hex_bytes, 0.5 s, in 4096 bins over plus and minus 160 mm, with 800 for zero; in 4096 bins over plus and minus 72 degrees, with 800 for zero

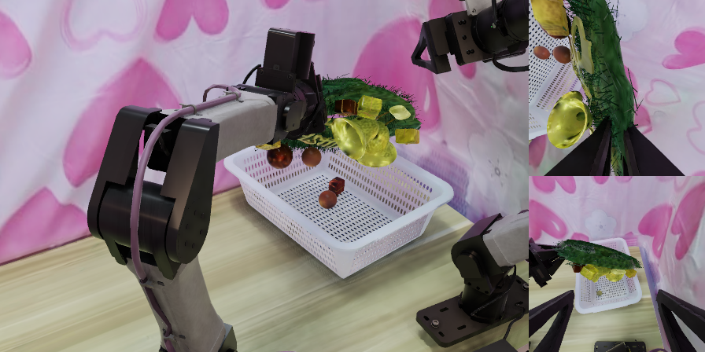R 252 363 852, -35 60 72, 90 0 44, 90. L 71 463 917, 28 35 89, -19 -89 41, 9. Camera 752, 0 56 83, 100 0 0

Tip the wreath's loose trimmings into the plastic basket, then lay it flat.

80080080080080080000076B89F73A75D75998FFFF
